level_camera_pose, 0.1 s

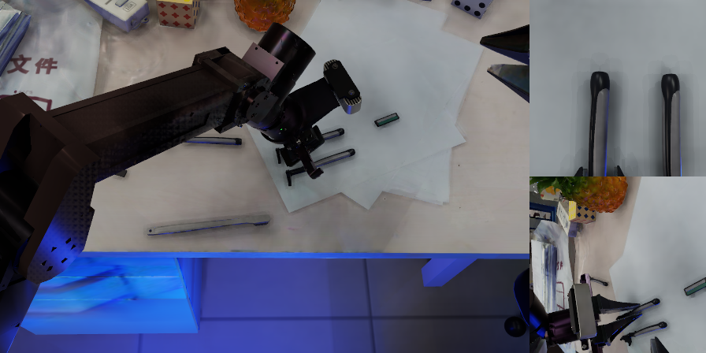R 299 504 416, -74 48 48, 53 85 -3, 52. L 98 683 401, 50 84 20, 38 -1 -92, 12. Camera 697, 4 89 44, 100 -5 0
R575626354426548548553585497052 L524671350550584520538499408012

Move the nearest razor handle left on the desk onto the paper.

R575626354426548548553585497054 L524671350550584521538500408024
